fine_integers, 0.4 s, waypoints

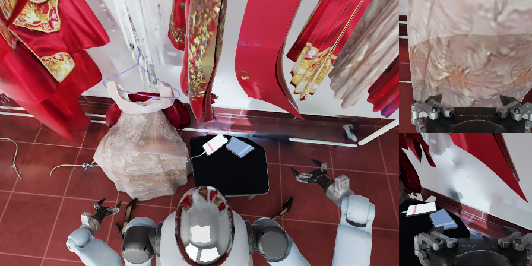R 306 -449 723, 75 31 -58, 38 -92 1, 104. L 211 513 378, 71 -21 -67, -17 -98 12, 104. Camera 2 5 1747, 41 0 -91, -2 -100 -1
30649,-44851,72340,-26007,-5233,-13392,10360,21139,51268,37802,27129,-1610,11724,10360

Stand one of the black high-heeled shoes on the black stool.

30649,-44851,72340,-26007,-5233,-13392,10360,17095,54240,22402,29876,-2858,8237,10360
